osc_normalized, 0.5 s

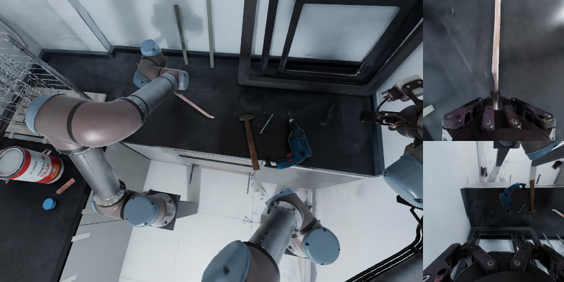R 379 -385 429, 49 -2 -87, 1 100 -1, 87. L 636 413 46, 3 2 -100, -89 46 -1, 12. Camera 76 -4 967, 29 14 -95, 17 -98 -9

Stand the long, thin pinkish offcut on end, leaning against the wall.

[0.000, 0.000, 0.000, 0.000, 0.000, 0.000, -1.00, 0.188, 0.566, 0.557, 0.354, -0.291, -0.106, 0.99]
